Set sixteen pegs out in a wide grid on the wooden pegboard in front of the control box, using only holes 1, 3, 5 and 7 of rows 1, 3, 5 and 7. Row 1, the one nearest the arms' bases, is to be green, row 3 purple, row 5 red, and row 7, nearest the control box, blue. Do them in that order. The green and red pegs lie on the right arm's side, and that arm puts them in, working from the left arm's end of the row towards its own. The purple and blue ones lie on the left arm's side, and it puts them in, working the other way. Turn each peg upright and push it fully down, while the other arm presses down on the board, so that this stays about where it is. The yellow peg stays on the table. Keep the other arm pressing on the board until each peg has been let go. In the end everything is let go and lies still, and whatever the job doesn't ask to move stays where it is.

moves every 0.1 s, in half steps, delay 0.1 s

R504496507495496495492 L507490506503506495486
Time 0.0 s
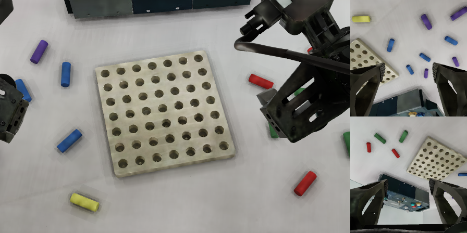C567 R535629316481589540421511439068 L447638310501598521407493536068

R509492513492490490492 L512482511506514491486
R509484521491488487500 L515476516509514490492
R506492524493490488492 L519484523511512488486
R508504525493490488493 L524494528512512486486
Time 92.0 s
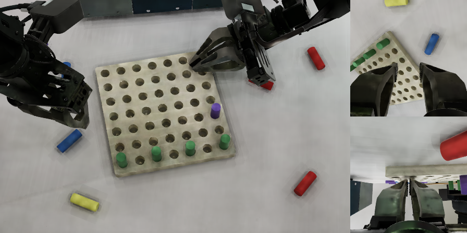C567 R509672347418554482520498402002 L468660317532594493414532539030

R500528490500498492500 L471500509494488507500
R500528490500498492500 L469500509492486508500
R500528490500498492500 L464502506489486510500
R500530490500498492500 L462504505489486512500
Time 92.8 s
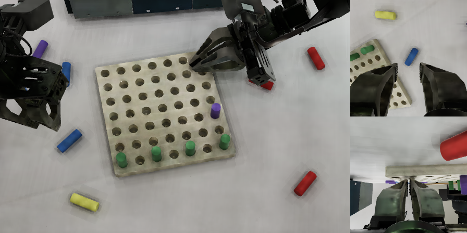C567 R509672347418554482520498402002 L457660315525596484407528523030

R500528490500498492500 L464506506489486510500
R500528490500498492500 L470506505492488508500
R500528490500498492500 L470508505492488508500
R500528490500498492500 L468508505491488510500
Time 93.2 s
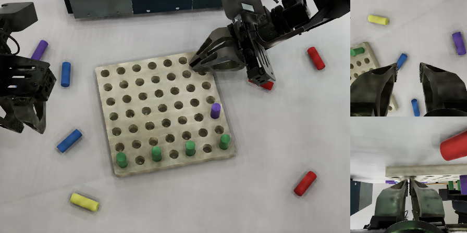C567 R509672347418554482520498402002 L452661314521595479404524515030

R500528490500498492500 L464508504489486510500
R500528490500498492500 L462510505489486512500
R500528490500498492500 L470508505492488508500
R500528490500498492500 L472510505492488508500
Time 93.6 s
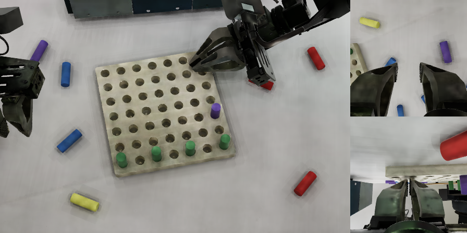C567 R509672347418554482520498402002 L447662313517595473402520507030

R500528490500498492500 L470510505492488508500
R500528490500498492500 L470510505491488510500
R500528490500498492500 L472510505494488509500
R500528490500498492500 L474510506494490507500
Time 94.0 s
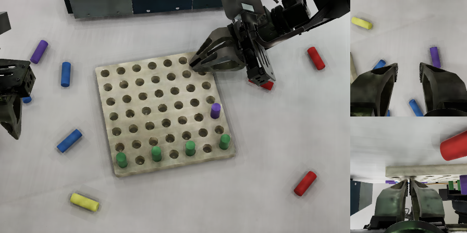C567 R509672347418554482520498402002 L443664312515593468401515499030

R500528490500498492500 L476510506494490507500
R500528490500498492500 L478508505494492507500
R500528490500498492500 L482508506496492507500
R500528490500498492500 L482508506497492505500
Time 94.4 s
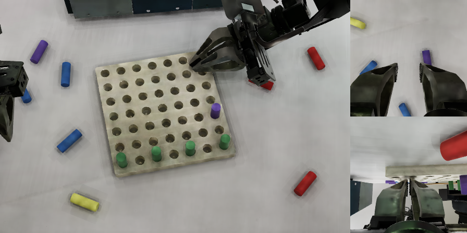C567 R509672347418554482520498402002 L440665312513592464401512495030

R500528490500498492500 L482508508497492505500
R500528490500498492500 L482508508497492505500
R500528490500498492500 L484508506499494506500
R500528490500498492500 L486508507499494506500
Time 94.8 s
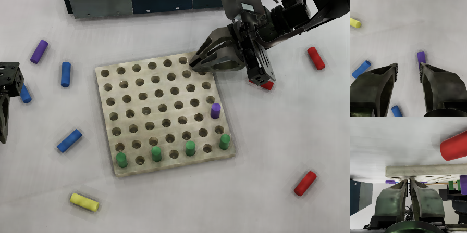C567 R509672347418554482520498402002 L437666311512591461401509491030

R500528490500498492500 L486508507499494506500
R500528490500498492500 L486508507497492503500
R500528490500498492500 L486508507497494503500
R500528490500498492500 L486508507497492505500
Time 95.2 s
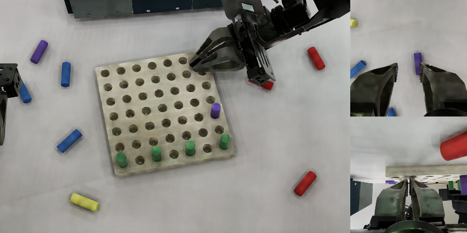C567 R509672347418554482520498402002 L436667311512591459401508489030

R500528490500498492500 L488508507499494506500
R500528490500498492500 L488508507499494504500
R500528490500498492500 L488508507499494504500
R500528490500498492500 L488508507499494504500
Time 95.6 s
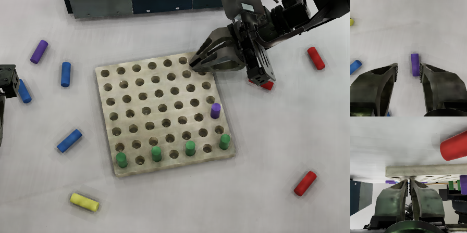C567 R509672347418554482520498402002 L435668311511590457401506486030

R500528490500498492500 L492506508499496504500
R500528490500498492500 L494504507
R500528490500498492500 L494502509
R500528490500498492500 L494502509
